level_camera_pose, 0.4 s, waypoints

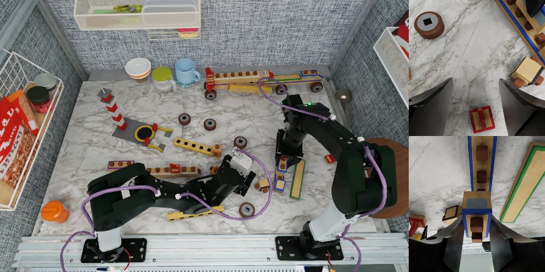R 256 786 385, -1 100 4, 97 2 -24, 32. L 114 803 356, 60 39 70, 76 -1 -65, 61. Camera 859, -2 84 54, 100 2 0
R564697346499600504597502476032 L529701339560539570576499435061

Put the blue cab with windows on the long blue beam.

R565698343499600500597501477000 L528699341558536573578500438061
